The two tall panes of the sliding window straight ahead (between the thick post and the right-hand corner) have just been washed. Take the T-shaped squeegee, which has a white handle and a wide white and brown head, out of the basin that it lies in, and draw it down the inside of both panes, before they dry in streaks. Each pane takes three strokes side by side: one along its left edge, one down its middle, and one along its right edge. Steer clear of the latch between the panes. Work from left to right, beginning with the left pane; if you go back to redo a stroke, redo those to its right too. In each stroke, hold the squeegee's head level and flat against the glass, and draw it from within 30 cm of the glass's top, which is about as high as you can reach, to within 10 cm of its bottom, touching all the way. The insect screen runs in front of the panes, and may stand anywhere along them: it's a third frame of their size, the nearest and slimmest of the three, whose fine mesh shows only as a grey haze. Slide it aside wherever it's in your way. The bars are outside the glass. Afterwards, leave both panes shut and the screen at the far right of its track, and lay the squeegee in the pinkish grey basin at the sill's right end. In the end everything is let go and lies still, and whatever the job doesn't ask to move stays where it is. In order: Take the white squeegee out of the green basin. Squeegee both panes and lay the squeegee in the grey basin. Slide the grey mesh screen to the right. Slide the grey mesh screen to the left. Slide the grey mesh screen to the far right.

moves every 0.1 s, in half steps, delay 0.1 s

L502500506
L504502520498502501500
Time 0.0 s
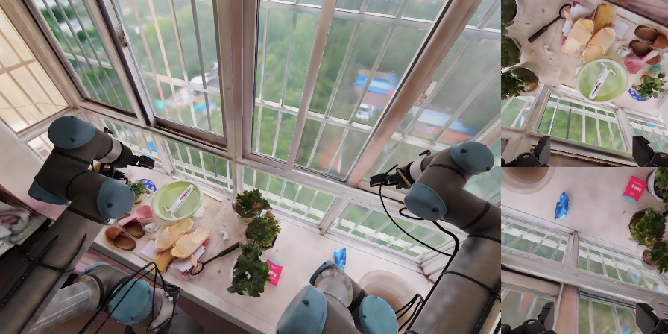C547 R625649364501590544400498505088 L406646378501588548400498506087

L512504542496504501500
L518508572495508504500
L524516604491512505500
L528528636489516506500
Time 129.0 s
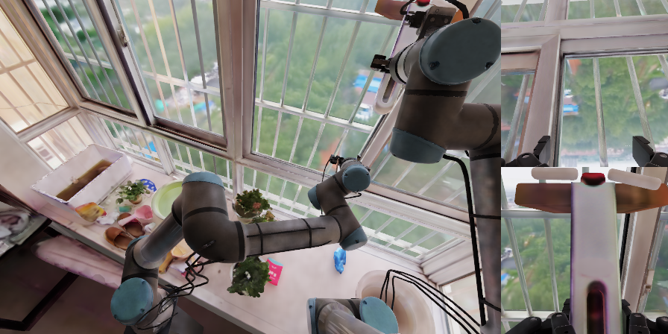C547 R598557387536542584592500461051 L617663401537553577410498544087

L590548422504506492500
L554530453503504495500
L527516474
L515508487
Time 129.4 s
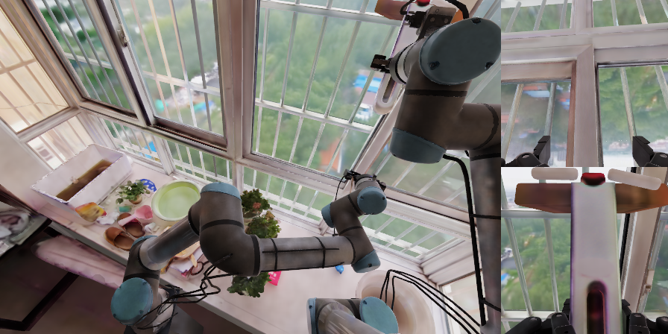C547 R598557387536542584592500461051 L627669392540550576412500547087

L508504493
L505502496
hold
hold
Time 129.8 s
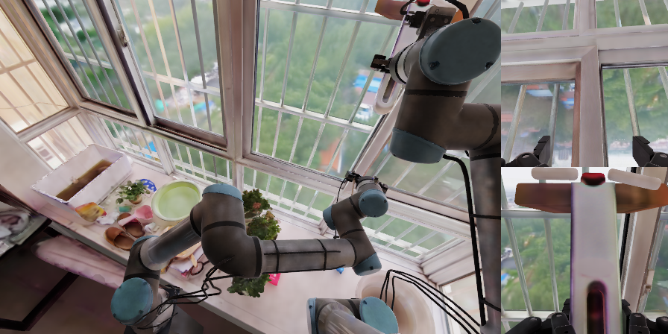C547 R598557387536542584592500461051 L628669391541550576412500547087

hold
hold
hold
L502500512500500500476
L508500523500500500476
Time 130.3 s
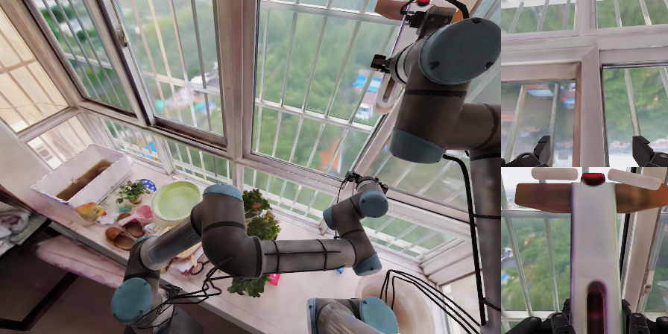C547 R598557387536542584592500461051 L629669391541550576412500547087

L511500534500500500476
L515500544
L515502546501500502485
L516502547
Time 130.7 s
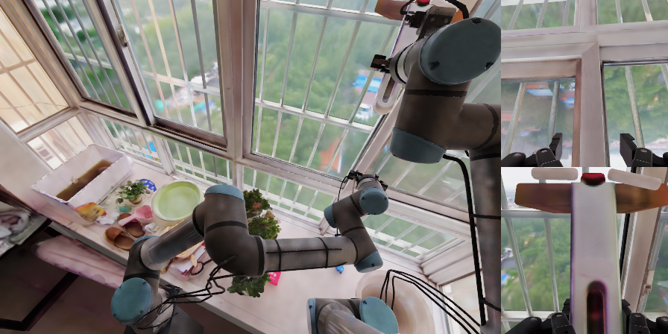C547 R598557387536542584592500461051 L630669395541550577412500547064

L515502546
L515502546
L515502546
L516502547
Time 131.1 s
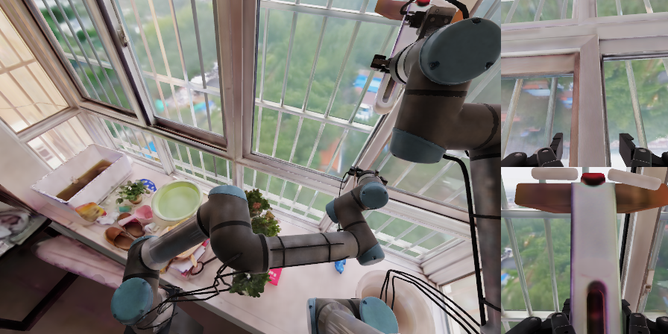C547 R598557387536542584592500461051 L633669401540550577412500547064

L516502547
L518502549
L518500549
L515500546
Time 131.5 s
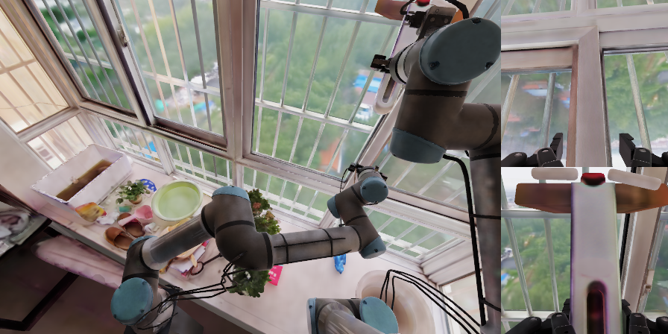C547 R598557387536542584592500461051 L635669405540550577412499547064

L514500542
L512502536
L510502530
L506502525
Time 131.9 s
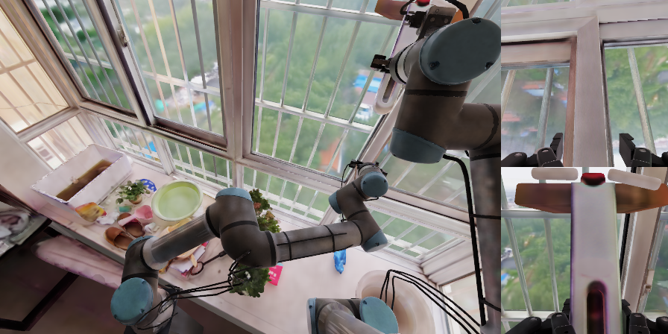C547 R598557387536542584592500461051 L637669410540550577412499547064

L498502520
L492502515
L482502515
L473502515
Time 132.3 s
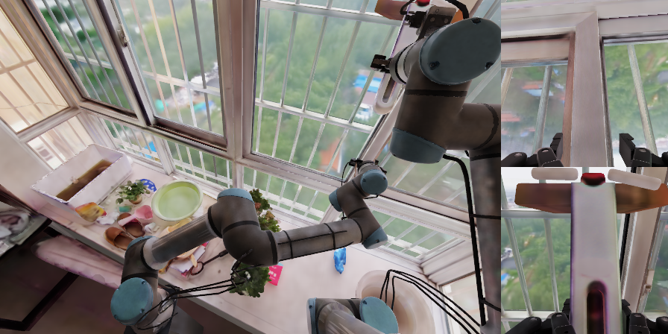C547 R598557387536542584592500461051 L637670412540550577412499547064

L464498518
L458494520
L454494522
L453494522
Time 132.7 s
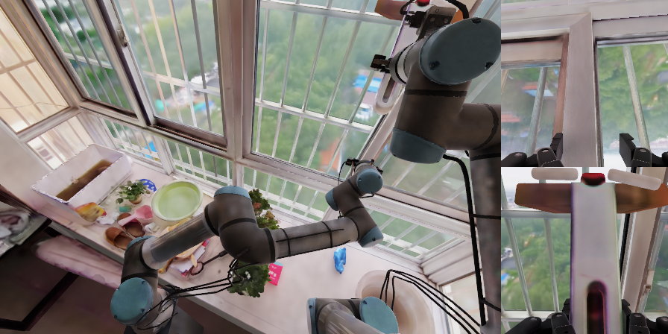C547 R598557387536542584592500461051 L633670413540550577412499547064

L451494523500498500500
L449494523
L449494523
L449494523
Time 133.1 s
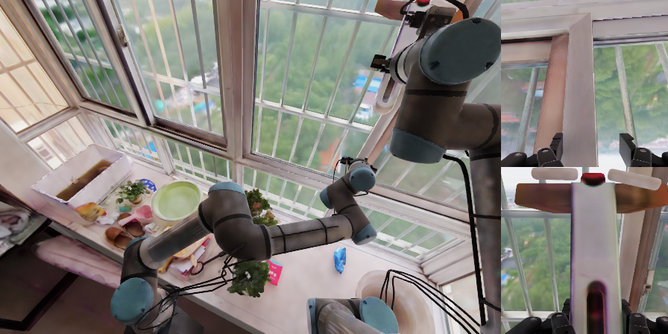C547 R598557387536542584592500461051 L627670416540550577412499547064

L456494519
L456494519
L456494519500498500500
L454494520
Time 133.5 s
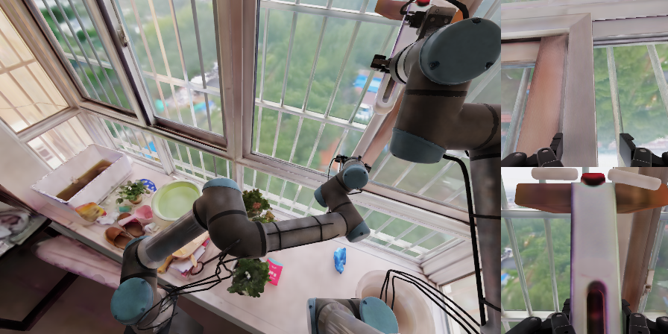C547 R598557387536542584592500461051 L622670418540550577411499546064

L453496522
L451496523500496500500
L451496523
L449496523
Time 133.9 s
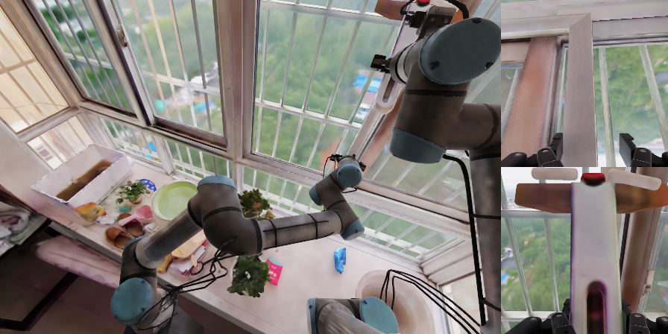C547 R598557387536542584592500461051 L617670420539550577411499545064

L449496523
L458496520
L458494518
L456494519
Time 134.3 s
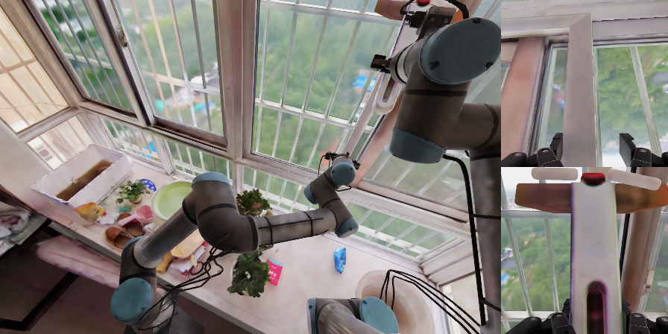C547 R598557387536542584592500461051 L612670422538550577411499545064

L454494520
L450494521500498500500
L451496523
L449496523
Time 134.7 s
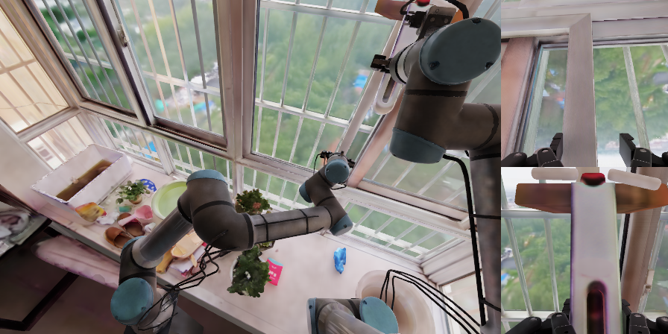C547 R598557387536542584592500461051 L607670424538550578410499544064

L449496523
L449496523499498498500
L458496518
R508500497 L458496518
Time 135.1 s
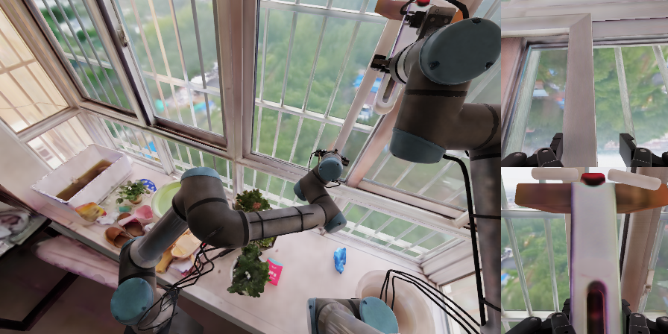C547 R598557387536542584592500461051 L602670426538550578410499544064

R515500495 L456496519
R523500492 L454496520500498500500
R526500489 L452494520
R528500489 L450494521
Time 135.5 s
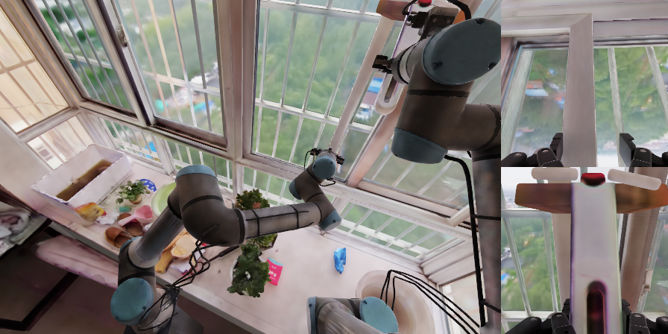C547 R600557387536542584592500461051 L597670428537550578410500543064

R528500489 L448494522500496500500
R530500488 L448494522
R530498488 L448496522
R524498490 L458496518
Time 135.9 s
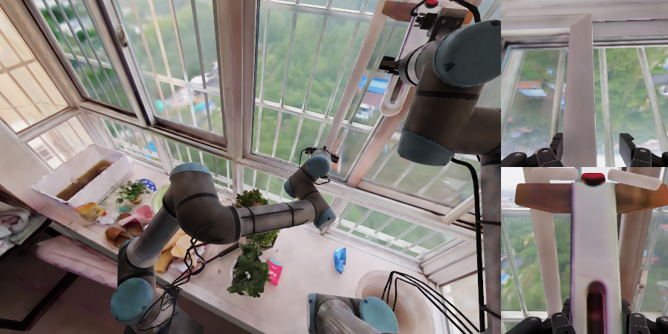C547 R604557385536542584592500461051 L591670431536550578409500542064

R524498490 L458496518
R524500490 L458496518
R526500489 L454496520
R528500489 L450496521
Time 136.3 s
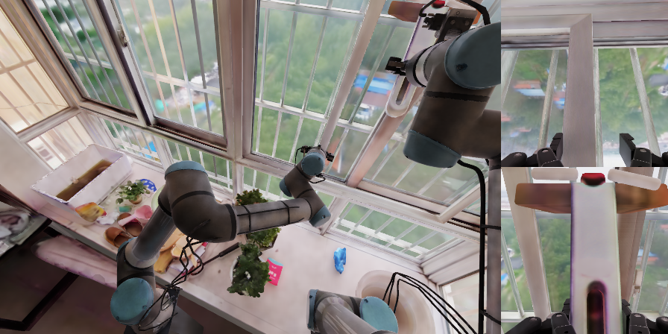C547 R607557385536542584592500461051 L587670432536550578409500542064

R528500489 L450496521500498500500
R530500488 L448496522
R530500488 L448496522
R530500490 L448496522
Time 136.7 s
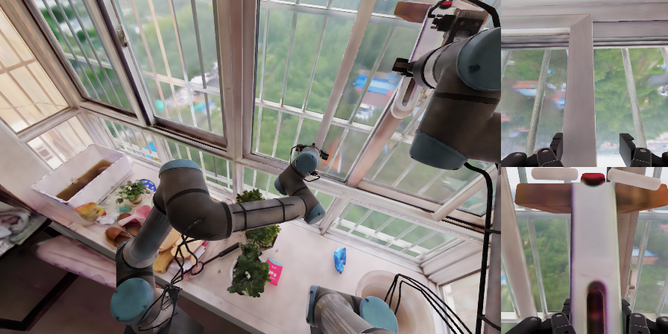C547 R610557383536542584592500461051 L582670434536551579409500542064

R524500490 L458496518
R524500490 L458496518500498500500
R524500490 L458496518
R526500489 L454496520
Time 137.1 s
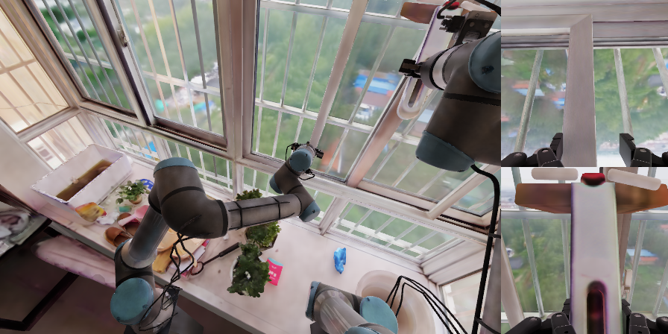C547 R614557382536542584592500461051 L576670437535551579409500541064

R526500489 L450496521502496499500
R528500491 L448496522
R528500491 L448496522
R530500490 L448496522
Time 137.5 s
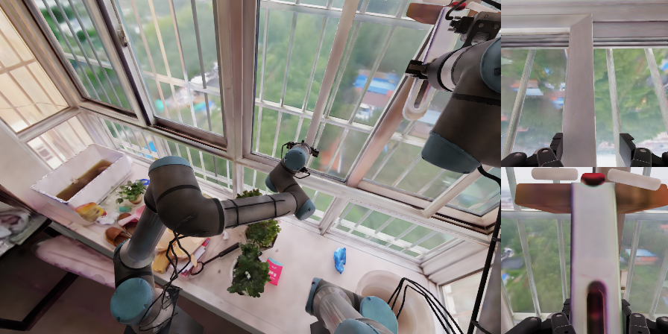C547 R617557381536542584592500461051 L572670439535550579408500540064

R530500488 L448496522
R524500490 L458496518
R522498491 L458496518
R522500491 L456496519
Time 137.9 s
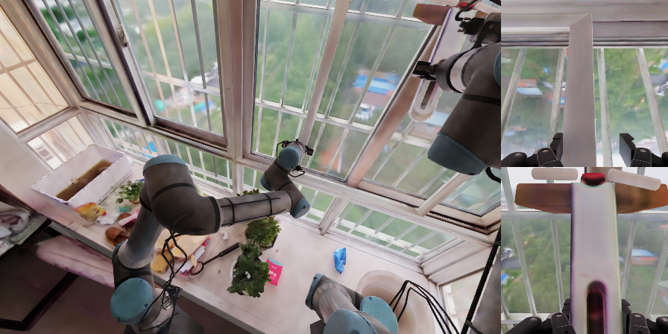C547 R620557380536542584592500461051 L567670441534550580408500540064

R524500490 L453496518500498500500
R528500489 L449496519
R528500489 L449496519
R530500488 L450496521
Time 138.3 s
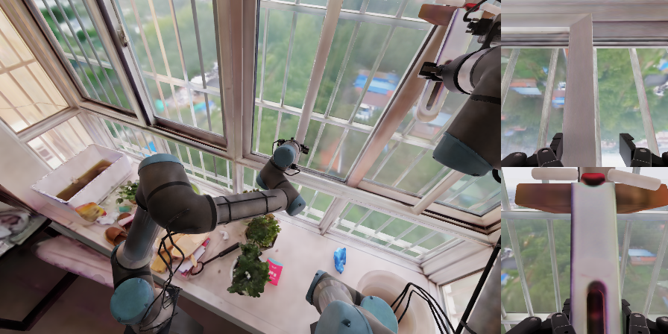C547 R624557379536542584592500461051 L562670443534550580408500539064

R528500489 L450496521500498500500
R528500489 L448496522
R523500492 L457496516
R523500492 L457496516
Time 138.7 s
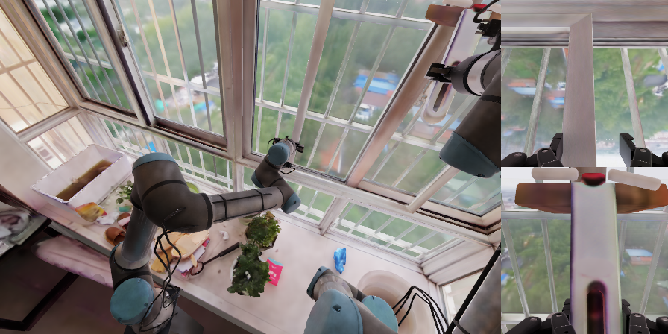C547 R627557378536542584592500461051 L556670445533550580408500539064

R525500492 L455496517500498500500
R526500489 L453496518
R528500489 L452496520
R528500489 L450496521
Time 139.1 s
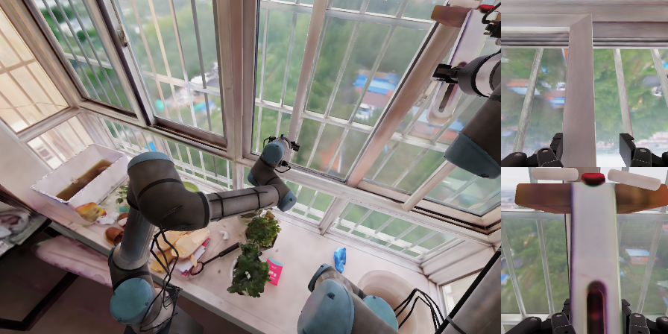C547 R631557377536542584592500461051 L551670447533550580408500538064

R528500489 L450496521500496500500
R528500489 L448496522
R528500491 L448496520
R523500492 L457496516
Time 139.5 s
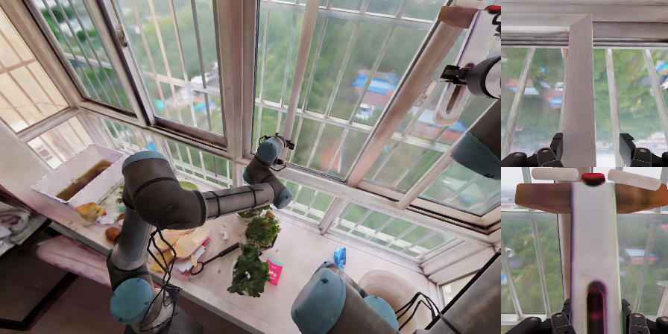C547 R634557376536542584592500461051 L545670450532550580407500537064

R523500492 L457496516
R522500491 L457496516
R524500490 L453496518
R526498489 L451496518
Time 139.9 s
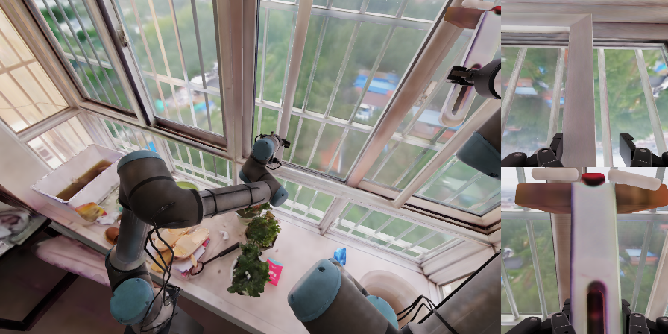C547 R637557375536542584592500461051 L541670451532550580407500537064

R528498489 L449496519
R528498489 L449496519500498500500
R528498489 L448496520
R528498489 L448496520
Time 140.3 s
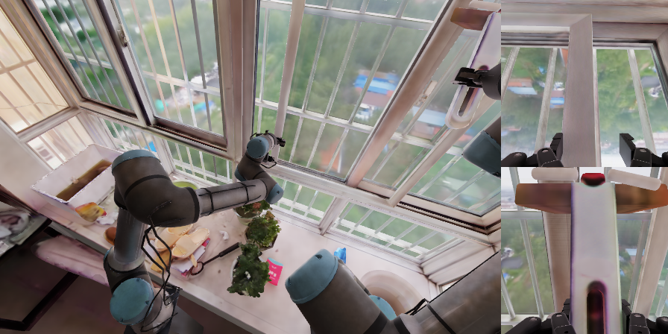C547 R641558374536542584592500461051 L536670453531550581407500536064

R520498491 L457496516
R520498491 L457496516
R520496491 L457498516500498500500
R524496490 L453496518
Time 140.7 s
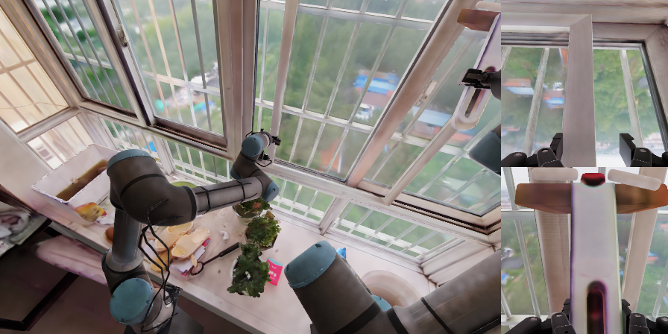C547 R644558373536542584592500461051 L531670455531550581407500536064

R526496489501500497490 L451496518
R527496491 L449496519500496500500
R527498491 L449498519
R527498491 L448498520
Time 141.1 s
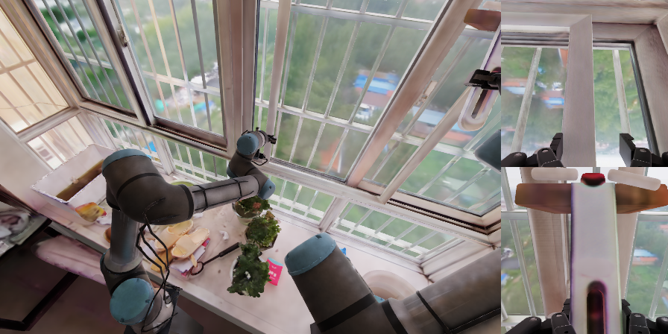C547 R647557372536541584592500461051 L526670458530551581406500535064

R528500491 L448498520
R522500491 L457498516
R522500491 L457496516
R522498491 L457496516
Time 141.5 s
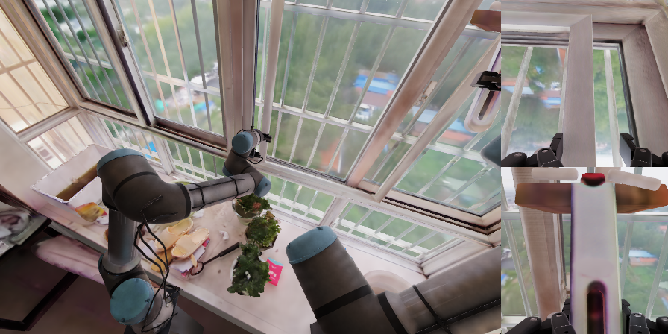C547 R651558371536541584592500461051 L521670460530550581406500534064

R524498490 L453496518
R525498492 L451496518
R527498491 L449496519
R528498491 L449498519
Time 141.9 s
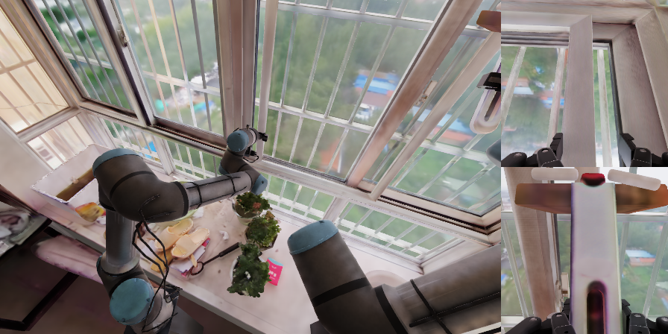C547 R654557370536541584592500461051 L516670462529551581406500534064

R528498491 L449498519
R528498491 L449496519
R525498492 L457496516
R523498492 L459496516
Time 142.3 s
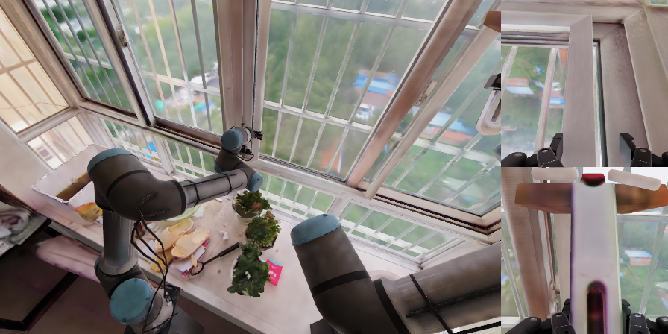C547 R657557369536541584592500461051 L511670464529551581406500534064

R521498493 L461496515
R521498493 L463498515
R519498494 L462498513
R519498494 L466498511
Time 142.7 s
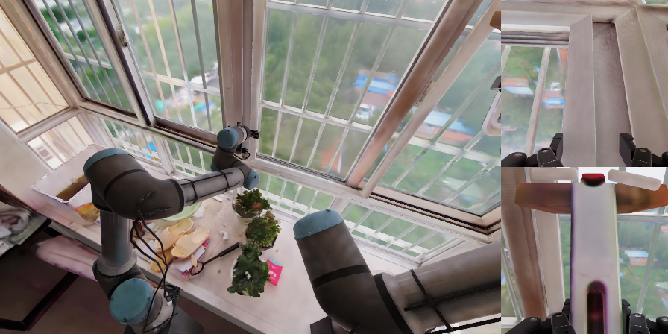C547 R660557368536541584592500461051 L507670466529551581406500534064

R517498494 L468498511
R515500495 L470498510
R513500496 L472498509
R511500496 L473498509
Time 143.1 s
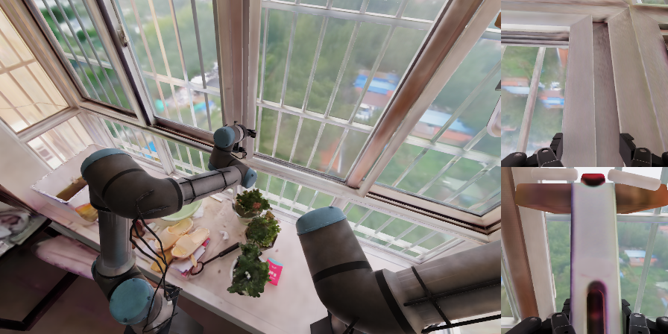C547 R662557367536541584592500461051 L503670467530550581406500534064

R511498496 L477498508
R509498497 L479498507
R510498499 L481496506
R508498499 L481496506
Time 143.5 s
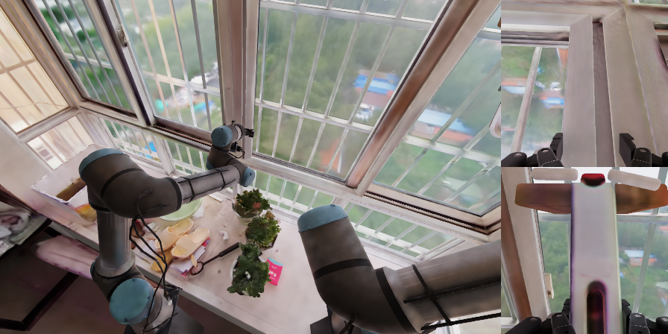C547 R663557367536541584592500461051 L501670468530551581406500534064

R508498497 L482496504
R506498498 L482496504
R506498498 L484496503
R504498499 L486498503
